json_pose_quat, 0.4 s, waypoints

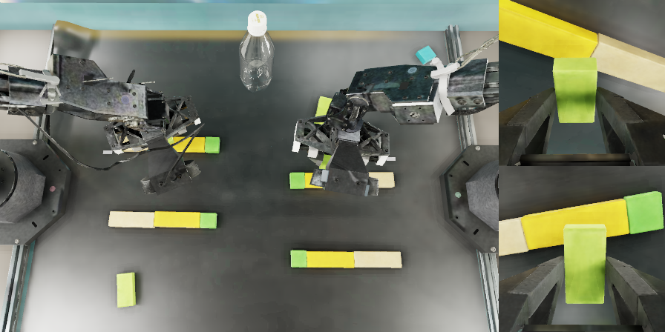R 55 -138 55, -21 3 -98, 15 99 0, 27. L 111 177 56, 19 8 -98, -40 92 0, 27. Camera -134 0 704, 27 1 -96, 2 -100 -1
{"right": {"position": [0.055, -0.138, 0.055], "rotation": [0.104, -0.077, -0.992, -0.006], "gripper": 0.027}, "left": {"position": [0.111, 0.177, 0.056], "rotation": [0.101, -0.202, 0.974, 0.023], "gripper": 0.027}}

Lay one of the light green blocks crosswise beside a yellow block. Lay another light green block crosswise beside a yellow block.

{"right": {"position": [-0.005, -0.140, 0.056], "rotation": [0.105, -0.036, -0.994, -0.006], "gripper": 0.017}, "left": {"position": [0.066, 0.159, 0.056], "rotation": [0.102, -0.094, 0.990, 0.010], "gripper": 0.016}}
